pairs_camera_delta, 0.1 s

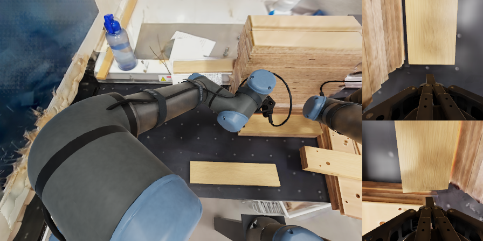R 656 4 740, 23 33 92, 1 -94 34, 0. L 250 -4 753, 7 35 93, -3 94 -35, 0. Camera 742, -1 -49 -87

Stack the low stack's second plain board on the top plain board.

R: position x=+0 y=+4 z=+5 rotation rx=-0.1 ry=+0.0 rz=+0.0 grip=-1 | L: position x=-1 y=+4 z=+6
